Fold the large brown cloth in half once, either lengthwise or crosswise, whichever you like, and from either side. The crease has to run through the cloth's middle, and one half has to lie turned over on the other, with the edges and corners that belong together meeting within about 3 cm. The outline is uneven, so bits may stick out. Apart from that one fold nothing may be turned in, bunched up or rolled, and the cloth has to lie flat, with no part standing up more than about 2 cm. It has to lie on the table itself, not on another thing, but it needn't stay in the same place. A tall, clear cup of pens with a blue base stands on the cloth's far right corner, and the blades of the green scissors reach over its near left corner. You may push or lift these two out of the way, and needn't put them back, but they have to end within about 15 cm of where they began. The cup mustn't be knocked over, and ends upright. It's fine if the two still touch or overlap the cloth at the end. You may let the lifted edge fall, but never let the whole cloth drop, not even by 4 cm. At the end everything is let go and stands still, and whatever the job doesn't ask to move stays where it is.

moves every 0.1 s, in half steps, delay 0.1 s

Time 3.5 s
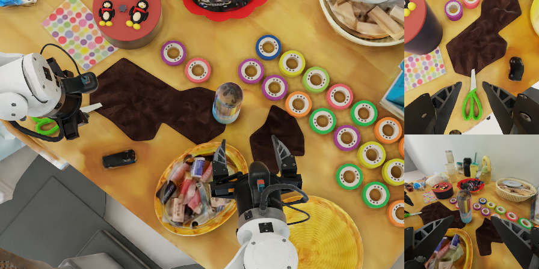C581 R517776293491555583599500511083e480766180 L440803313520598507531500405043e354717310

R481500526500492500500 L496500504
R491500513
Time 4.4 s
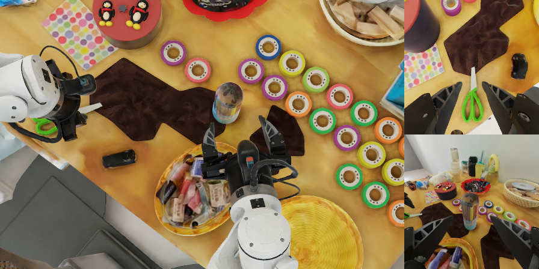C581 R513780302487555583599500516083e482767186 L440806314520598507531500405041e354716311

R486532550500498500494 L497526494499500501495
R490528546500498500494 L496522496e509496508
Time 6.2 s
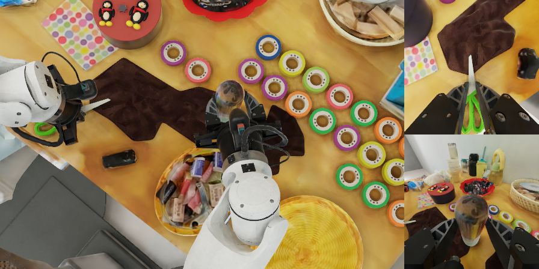C581 R510785314486555583599500516050e480768196 L439811313519598507531500405013e356715313

hold
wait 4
R501498501 L499494499500504500490
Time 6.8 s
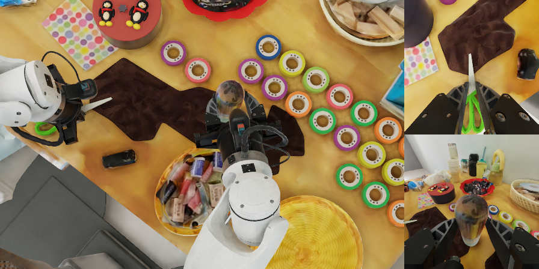C581 R510785314486555583599500516050e480768196 L439811313520598507531500405013e356715313

R504496501 L499488499500510500490
R513496504 L493490499500522500490
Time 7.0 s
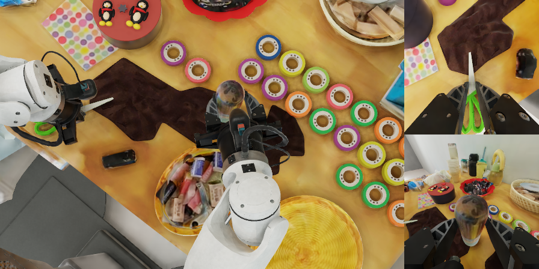C581 R510785314486555583599500516050e481768196 L439810313520598506529500404013e356714312

R520498505 L489494498500530500490
R527500506 L483498495500536500490
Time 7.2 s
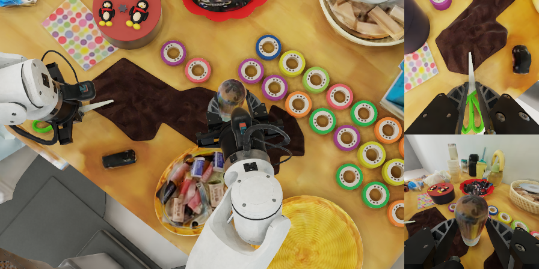C581 R512784315486555582599500516050e482768197 L438809312521598504519500402013e354713312

R529500507 L484498494500542500490
R530500509 L483500495500542503490
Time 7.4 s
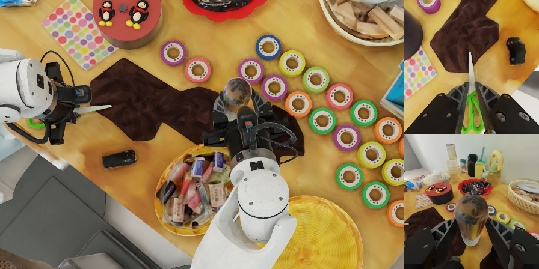C581 R514784315486555582599500516050e483768198 L437809312522598501505500400013e353711311

R529502507 L483500498501540501490
R524504506 L485504502501532501490
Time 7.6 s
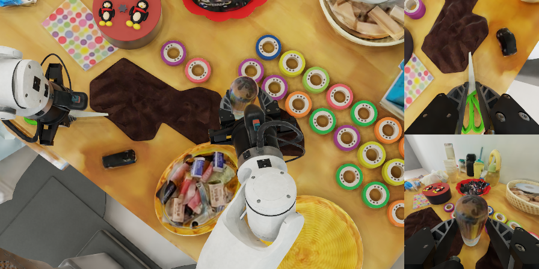C581 R517785316486555582599500516050e485768199 L435809311521598497488500401013e352709311

R517506505 L487506502501524501490e503484506
R510510504e495500509 L494508503500514500490
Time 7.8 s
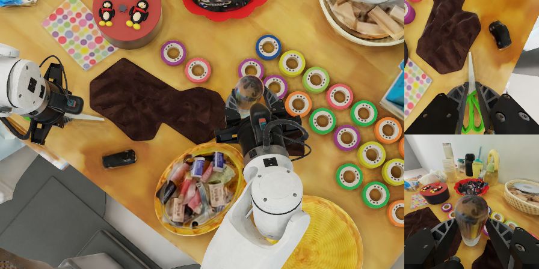C581 R519785317487555582599500516050e486767200 L434809310520598495477500403013e352708311

R507512501 L496510504500508500490
R503510503 L499512504
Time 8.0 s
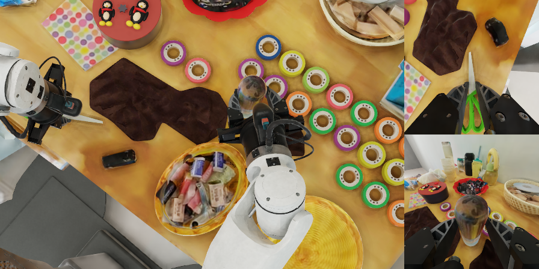C581 R520786317487555582599500516050e486767201 L433810310520598494473500404013e352707312

R501510501 L499512501
R500508503 L499510501
